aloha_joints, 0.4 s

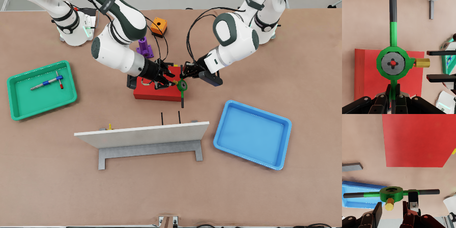R joints 6 20 46 -123 62 162 81, 394 30 199, -3 71 -70, -100 -1 3, 38. L joints -8 7 -40 -140 -88 155 34, 350 80 156, 1 -71 -71, 0 -71 71, 11. Camera 850 35 1043, -33 -1 -94, 0 100 -1
[-0.134, 0.118, -0.702, -2.439, -1.544, 2.710, 0.595, 0.13, 0.100, 0.352, 0.810, -2.139, 1.077, 2.828, 1.417, 0.42]

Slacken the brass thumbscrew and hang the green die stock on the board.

[-0.134, 0.118, -0.702, -2.439, -1.544, 2.710, 0.595, 0.00, 0.165, 0.390, 0.765, -2.113, 1.014, 2.872, 1.476, 0.43]
